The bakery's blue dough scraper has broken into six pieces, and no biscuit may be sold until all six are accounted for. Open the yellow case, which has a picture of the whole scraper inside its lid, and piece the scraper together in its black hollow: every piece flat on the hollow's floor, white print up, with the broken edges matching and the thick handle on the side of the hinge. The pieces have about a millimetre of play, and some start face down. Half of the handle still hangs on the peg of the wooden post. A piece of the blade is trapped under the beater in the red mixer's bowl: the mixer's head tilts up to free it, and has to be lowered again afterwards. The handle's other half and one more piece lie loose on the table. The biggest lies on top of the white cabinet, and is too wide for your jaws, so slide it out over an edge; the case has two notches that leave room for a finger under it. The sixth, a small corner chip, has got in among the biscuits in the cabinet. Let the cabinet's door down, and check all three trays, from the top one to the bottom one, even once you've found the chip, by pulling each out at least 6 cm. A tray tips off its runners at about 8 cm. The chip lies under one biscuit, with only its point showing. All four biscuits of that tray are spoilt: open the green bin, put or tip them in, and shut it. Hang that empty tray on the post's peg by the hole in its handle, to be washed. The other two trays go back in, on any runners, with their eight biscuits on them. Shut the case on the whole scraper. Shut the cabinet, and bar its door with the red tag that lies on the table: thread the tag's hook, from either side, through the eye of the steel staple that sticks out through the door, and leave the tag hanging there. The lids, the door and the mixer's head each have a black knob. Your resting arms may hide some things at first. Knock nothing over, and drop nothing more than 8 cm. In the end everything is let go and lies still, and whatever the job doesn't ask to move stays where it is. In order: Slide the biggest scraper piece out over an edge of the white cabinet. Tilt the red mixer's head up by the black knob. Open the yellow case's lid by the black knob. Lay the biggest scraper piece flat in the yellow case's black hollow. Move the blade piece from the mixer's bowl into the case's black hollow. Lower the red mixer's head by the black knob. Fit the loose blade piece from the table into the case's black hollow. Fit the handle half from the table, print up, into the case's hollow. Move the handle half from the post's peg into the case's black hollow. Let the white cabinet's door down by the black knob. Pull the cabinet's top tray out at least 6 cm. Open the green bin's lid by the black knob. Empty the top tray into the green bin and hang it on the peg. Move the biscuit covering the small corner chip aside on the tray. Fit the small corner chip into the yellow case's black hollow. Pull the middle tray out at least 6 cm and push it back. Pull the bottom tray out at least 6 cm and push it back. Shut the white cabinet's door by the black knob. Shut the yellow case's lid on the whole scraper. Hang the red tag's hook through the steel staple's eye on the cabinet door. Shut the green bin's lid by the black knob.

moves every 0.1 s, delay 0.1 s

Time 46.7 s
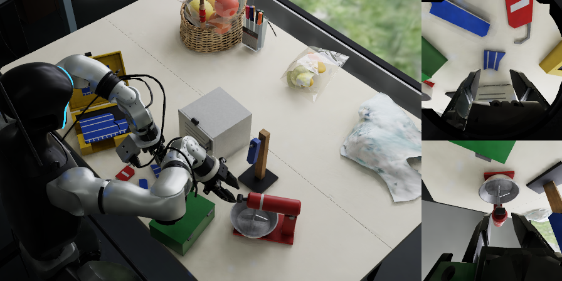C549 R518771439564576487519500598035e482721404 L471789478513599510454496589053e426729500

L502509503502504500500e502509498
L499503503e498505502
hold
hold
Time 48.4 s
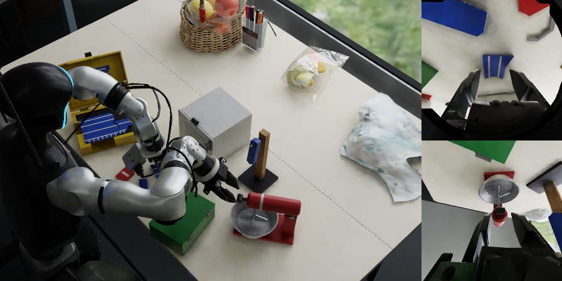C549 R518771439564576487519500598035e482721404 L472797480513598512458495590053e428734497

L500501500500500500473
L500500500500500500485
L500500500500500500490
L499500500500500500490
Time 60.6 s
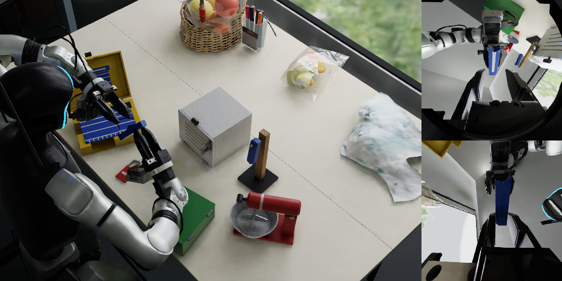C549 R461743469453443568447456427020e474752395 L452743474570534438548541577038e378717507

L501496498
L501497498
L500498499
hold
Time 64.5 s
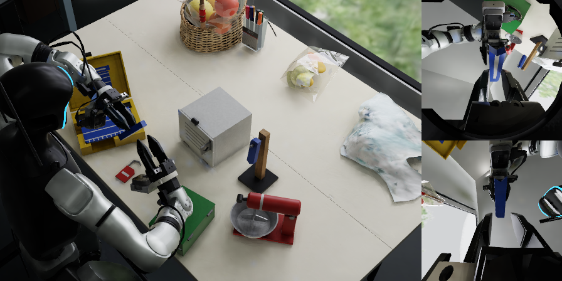C549 R464746465453443567448457427033e473752394 L457744469570534437549541577020e384718509

R502501500
R502501500
hold
hold
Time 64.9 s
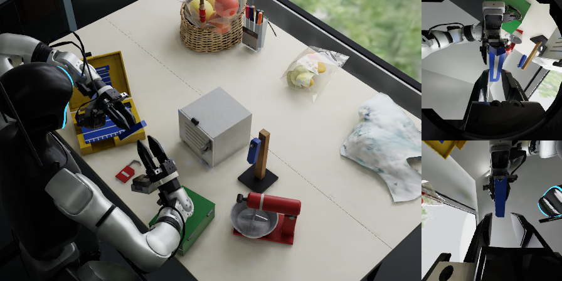C549 R465747465453443567447457427033e473752393 L457744469570533437549541577020e384718509

hold
hold
R512494497497501513505 L493513521506493508490
R524488495494502525505 L486526542512486516490
R530486494494502533500 L481536556517481522490
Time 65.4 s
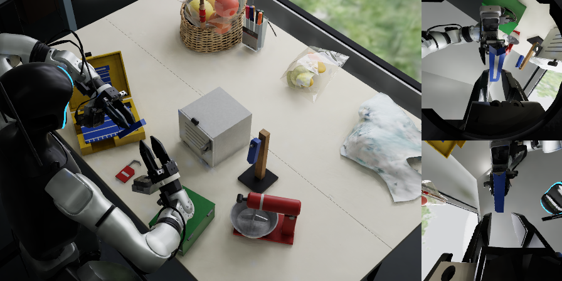C549 R469746463462440571452448430038e473751392 L455746476572541445541539583020e381718508

R530488496495502536500 L478541557518480525490
R529493497496502537500 L478541559518480525490
R528496497497502537500 L477541560518480525490
R527500498498502536500 L476541562519479525490
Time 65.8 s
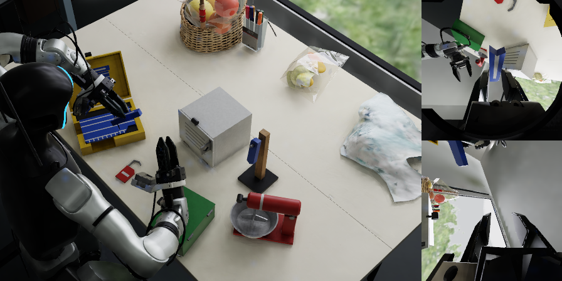C549 R479743462493434575477428435038e472748389 L449759495567570474510527596020e377716506

R527503499498502536500 L475540562519479525490
R527507500498502536500 L475539562519479525490
R526509500499502537500 L475538563519479524490
R525511500499502537500e494505495 L476536558517481522490
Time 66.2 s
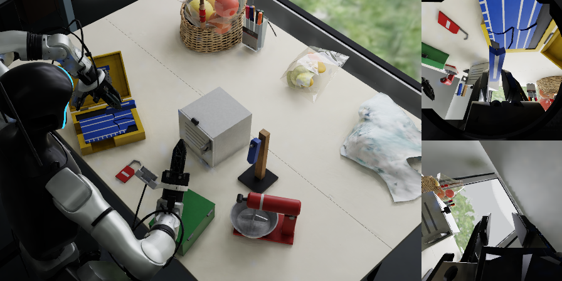C549 R488745461524440576507423437038e471748387 L442772516547588506481503598020e381717508

R525513501500502536500e495504495 L476535553516482521490
R525512501501502536500 L483532537511488514490
R524513502501501536500 L488530522507492508490e509515505
R524514501501501536500 L493518511503496503490e502512503
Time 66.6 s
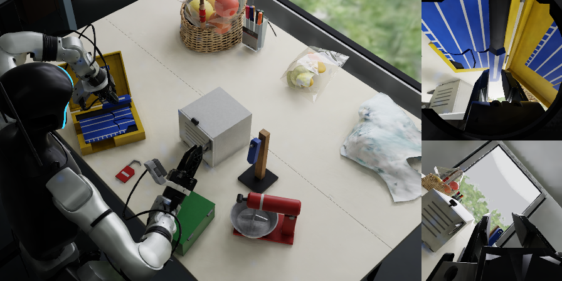C549 R497750461550457575537432436038e470749386 L436784528527594523467486593020e387719510

R525516500500501536500 L500504507503499501490
R525516500500502536500 L502497506503500500490
R525515500501502536500 L499499504
R525514501501502536500 L499500504
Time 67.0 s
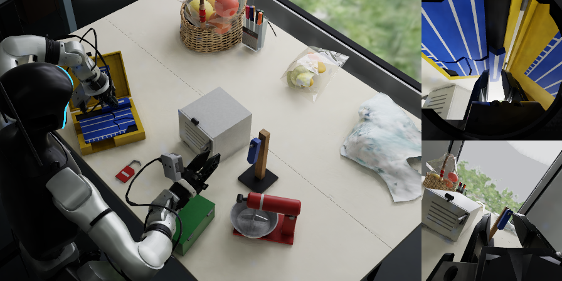C549 R507756461566483573560454435038e471746385 L437785529527593524466485593020e387722510

R526514500501502536500 L498500503
R527514499501503536500 L499500503
R528514499501503536500
R530514505500503529500
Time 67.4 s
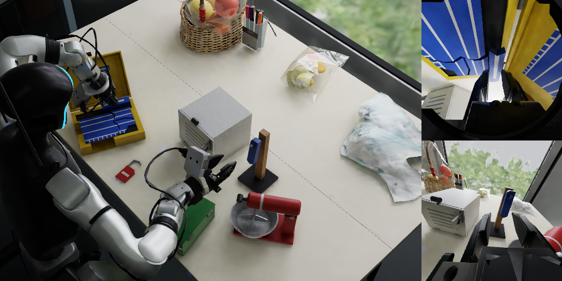C549 R516761461570513570572485432038e473742386 L437785530526593526466484593020e387722510

R532513511500502522500
R522508509500501512500
R511505502499501505500
R503500499
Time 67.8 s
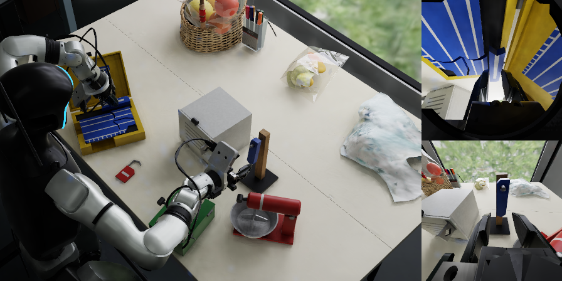C549 R524766463567528569572499430038e476742390 L437785530526593526466484593020e387722510

R501496501
R502495501
R502495502
R501496501
R501497501
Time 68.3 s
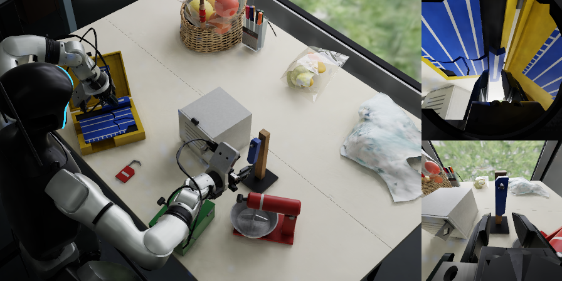C549 R524765463567527569572499430038e476742390 L437785530526593526466484593020e387722511

R500498501
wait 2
R503500504500501500500 L499503500500500501490
R507502508500502500500 L498506500500500502490
R510505508499503500500 L498505500
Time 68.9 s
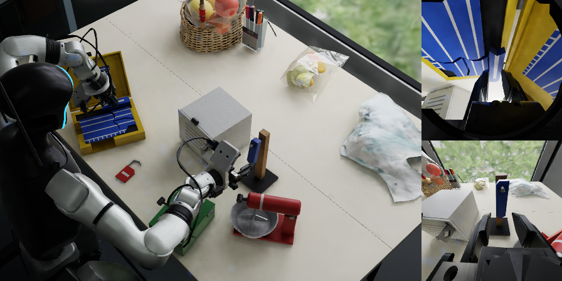C549 R525764465568526569571500430038e476743392 L436786529525593526466484593020e387722511

R511508507498504501500 L499503501
R510508506498503501500 L500502499
R509508506498503500500 L500501497
R506506503497502500500 L500501496
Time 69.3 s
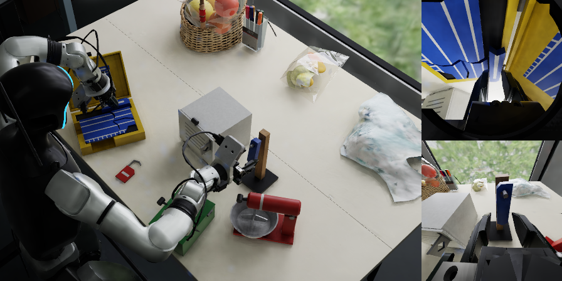C549 R528766468570527566569500427038e478745396 L436787530524593527466482592020e388722511

R503504502 L501501495
R501503500 L501500497
R501503500 L500500497
R500502500 L500501497494500498490
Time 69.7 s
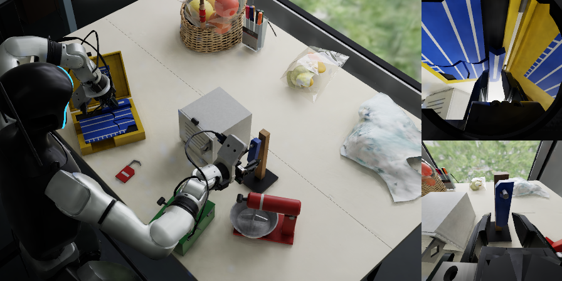C549 R529766468571528565568499427038e478745397 L436787529524593527466482592020e388722511

L501503498489500497490
R499501501500500500472 L500502501490500497490
R499501501500500500472 L498502502493500498490
R500500501500500500485 L498501500496500499490
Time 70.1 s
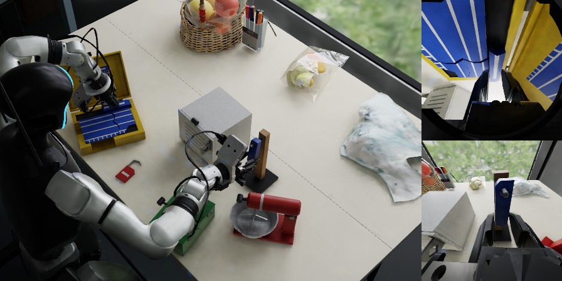C549 R529767468571528565568499427021e478745397 L437788529528595517466493594020e388723511

R500500500500500500490
R500500500500500500490
R500500500500500500490
hold
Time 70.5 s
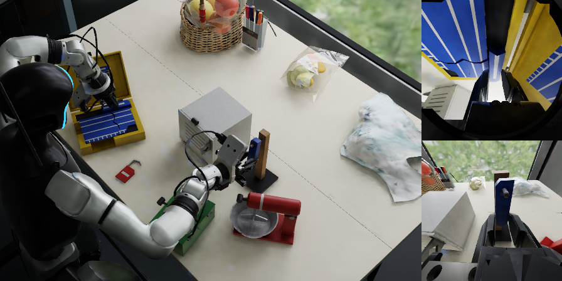C549 R529767469571528565568499427021e478745397 L437788529528595515466495594020e388723511

R498499498 L499500500500500500514
R496498495 L500500500500500500509
R490498490 L500500500500500500505
R485497485
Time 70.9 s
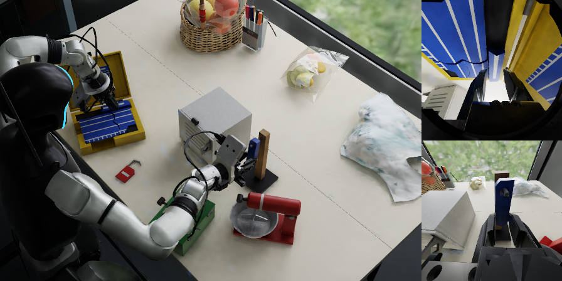C549 R528767467571528565568497427021e477745395 L436788529528595515466495594030e388723511

R482496483
R481496483
R488497490
R494495497
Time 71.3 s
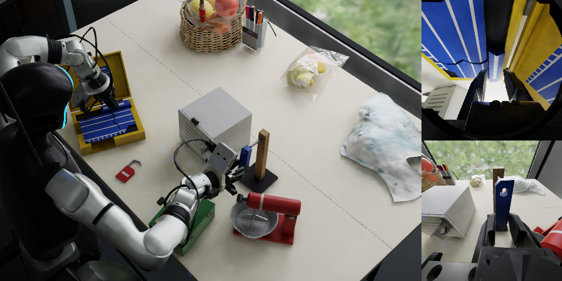C549 R522766461571529564568498427021e475742390 L436788529528595515466495594030e388723511

R499496500
R500498499
R501499498
R501499498
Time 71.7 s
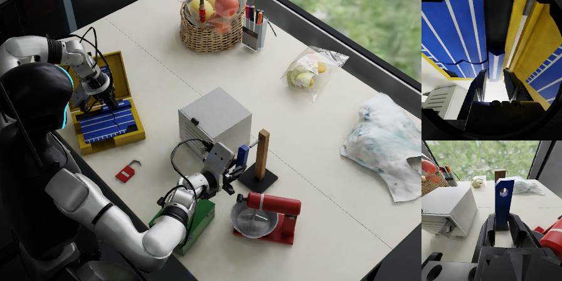C549 R522765462571528565568498427021e475742389 L436788529528595515466495594030e388723511

hold
hold
hold
R481496506502493491490 L502485496497498499500
R463491512505486482490 L503469491493497499500
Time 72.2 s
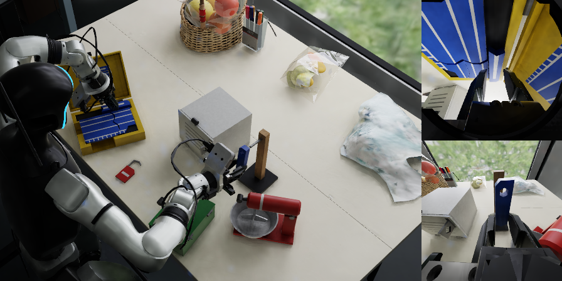C549 R521765461570527566569498427021e474743388 L436787529528595515466495594030e388722511

R449486518506481474490 L506460476482492499500
R446483521507480473490 L507460464473489499500
R443483521507479473490 L509461457467486499507
R443486520507479473490 L511460455466486498507
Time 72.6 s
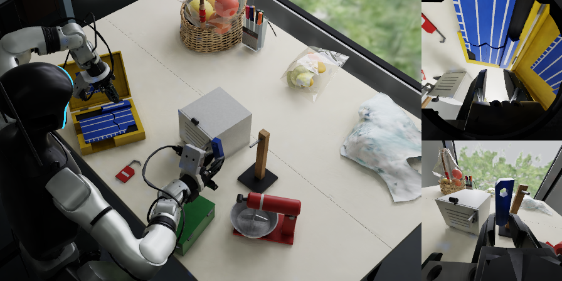C549 R504761467558502581580479443021e472746386 L439772520529596495455518588032e389717510

R442487519507479473490 L512459454465486498505
R442489518506479474490 L511459454465486498500
R443491517505480474490 L511459454464486498500
R443492517505480474490 L511459455464486499500
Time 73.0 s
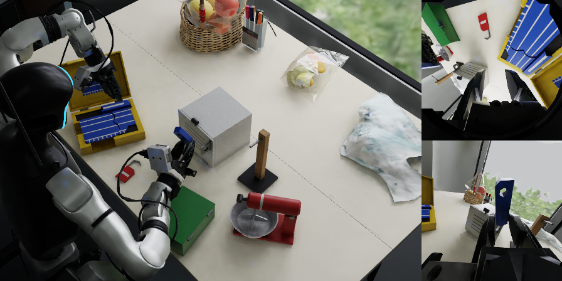C549 R485756474533479592581457461021e471751388 L444757505535587465444550566036e391712508

R442491517505480474490 L511460456463485500500
R442492516505479474490 L511461457463485500500
R442493516505479474490e499514516 L514476460470487500500
R442493516505480474490e500514519 L517490464477490501500e492505501
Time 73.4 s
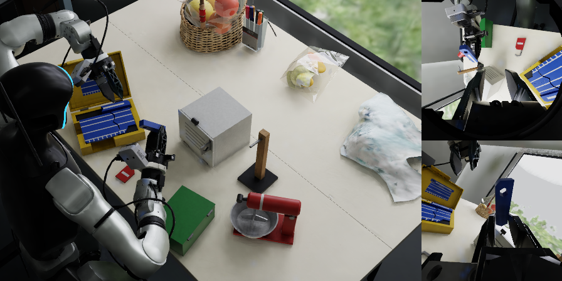C549 R466752480501467594571434476021e471754392 L448743491545567441437571533036e389708506

R462496510503487483490 L512499477488494501500e496507503
R482500505501494492490 L508496488494498500500
R492503501 L504495495
R494502501 L502497498
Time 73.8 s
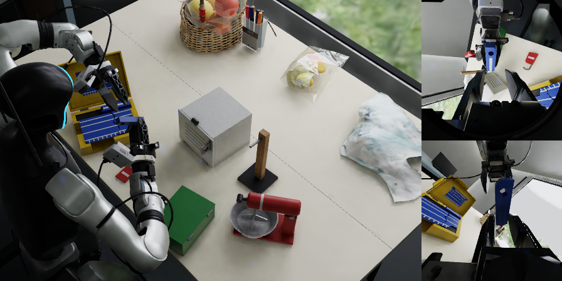C549 R457750482487465593562424481021e471757395 L451743485546562437434572523036e387709506

R495502501 L501498499
R495502501 L501498499
R497501501 L501498499
R498501501
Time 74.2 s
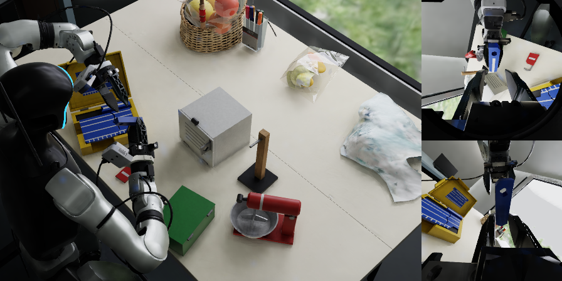C549 R456751482486465593563425481021e471757396 L451743485547561436435573522036e388709506

hold
hold
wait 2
L502503496
L505506493
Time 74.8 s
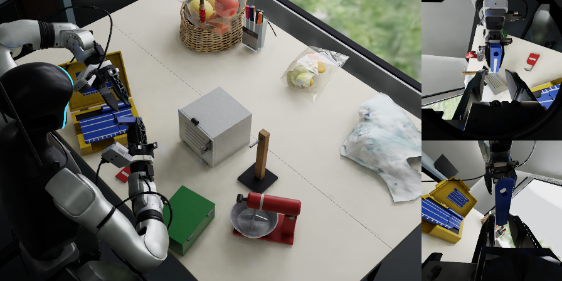C549 R456751482486465593563425482021e471757396 L451743485547561436435573521036e388709506

L506510490
L506510490
L505510491
L505509492500500500500
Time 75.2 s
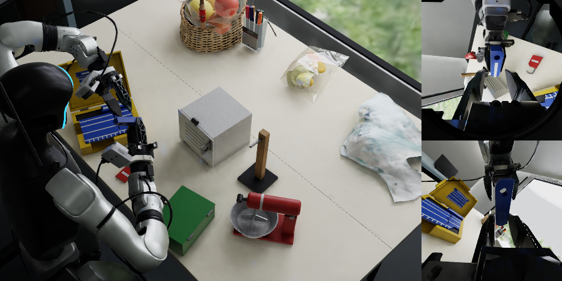C549 R456751482486465593563425482021e471757396 L453746482547560436435573521036e389709507

L503506494
L502503497
L501502499
hold
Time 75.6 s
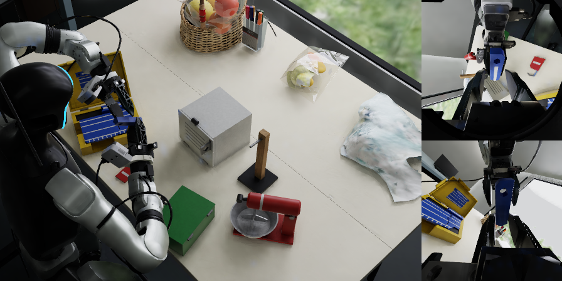C549 R456751482486465593563425482021e471757396 L454747480547560435435573521036e390709507

hold
hold
L500501500500500500473
L500501500500500500473
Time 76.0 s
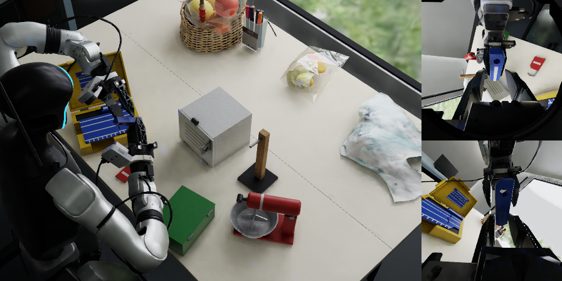C549 R456751482486465593563425482021e471757396 L454747480547560435435573521025e391709507

L500500499500500500485
L500500499500500500490
L500500499500500500490
L500500500500501500490
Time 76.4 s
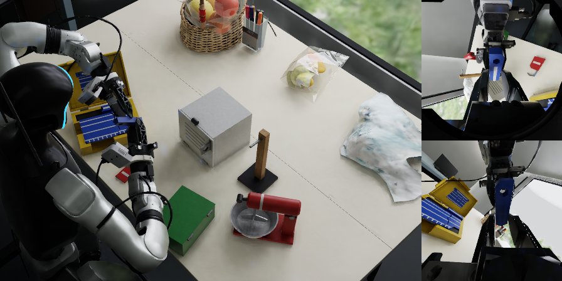C549 R456751482486465593563425482021e471757396 L454748480547560436435573521020e391709507

L499499499
L500499499
L499499499
hold
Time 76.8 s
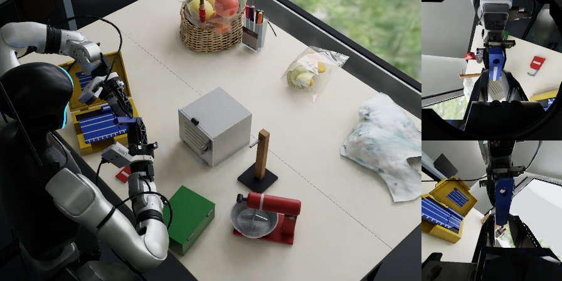C549 R456751482486465593563425482021e471757396 L454748480547561435435573521020e391709507

R499499499500500500514
R499499499500500500514
R500499500500500500510
hold
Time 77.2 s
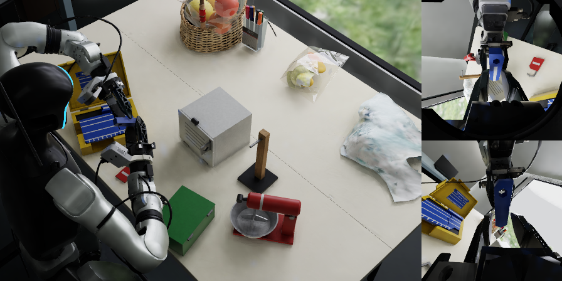C549 R456751482485465593563425482034e471757396 L454747480546560435435573522020e391709507

hold
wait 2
R503506487
R505511474
R503508478
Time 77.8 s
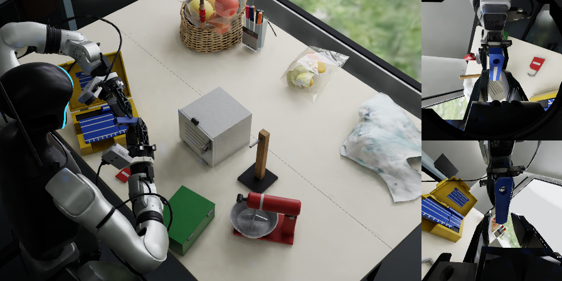C549 R457753478486467593563424482034e471756394 L454747480546560435435573521020e391709507

R500501490
R499499498
hold
hold
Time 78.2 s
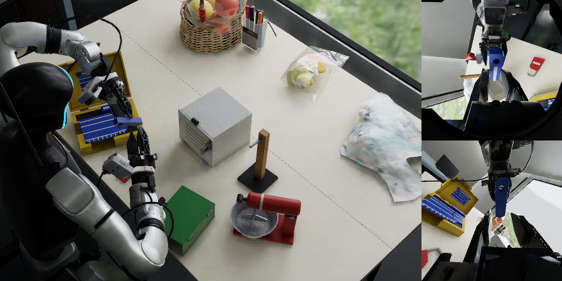C549 R457753476485465593563424482034e470755391 L454747480546560435435573521020e390709507

hold
R509503504499507510505 L488511514511504502490
R519506509498514518505 L476522528523509503490
R526508513497519525500 L467531537531514504490
R527508514496520526500 L465533539533515504490
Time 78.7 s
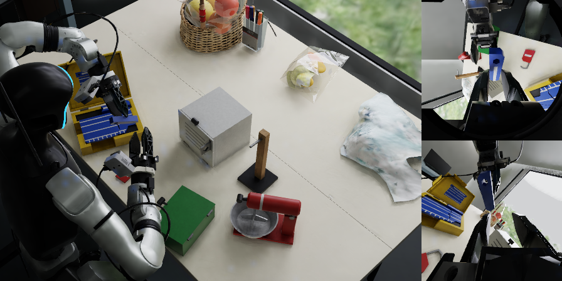C549 R462755478503466594572435474038e468758392 L448752487540573445436565540020e388710507

R527509514496520526500 L465533540533515504490
R526509514496519525500 L465533540533515505490
R526510513496519525500 L464533541533515505490
R526510512496519525500 L464532540533516505490
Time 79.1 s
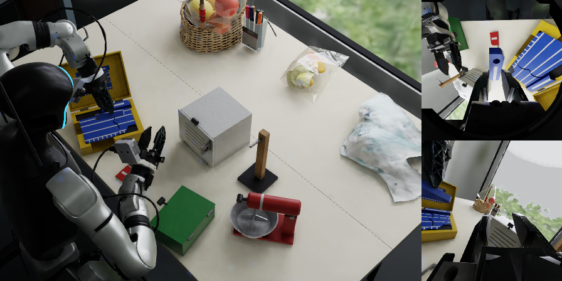C549 R472758484536475590580458457038e464764397 L437763501530591472443541572020e383712506

R526510512496519525500 L464532540533516505490
R526510513496519525500 L465531541534516505490
R525510513496519525500 L467531541534515505490
R525511512496519525500 L468530541533516505490
